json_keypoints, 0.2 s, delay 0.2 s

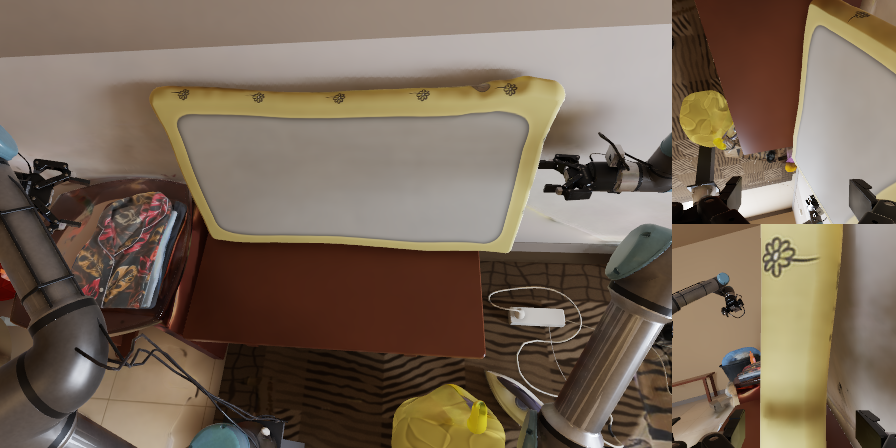R 696 -315 696, 1 100 0, 97 0 -26, 88. L 436 686 975, 15 -73 -66, 97 0 22, 87. Camera 19 20 1687, 46 16 -87, 9 -99 -13
{"right": {"points": [695.4, -435.3, 695.7, 644.1, -315.0, 709.8, 748.0, -315.5, 682.0]}, "left": {"points": [417.3, 773.4, 1054.6, 487.7, 685.7, 986.9, 383.6, 685.5, 963.0]}}

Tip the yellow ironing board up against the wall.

{"right": {"points": [696.2, -452.1, 693.9, 644.5, -332.1, 708.6, 748.3, -332.2, 680.2]}, "left": {"points": [417.0, 773.4, 1054.6, 487.9, 685.7, 987.0, 383.1, 685.5, 962.8]}}
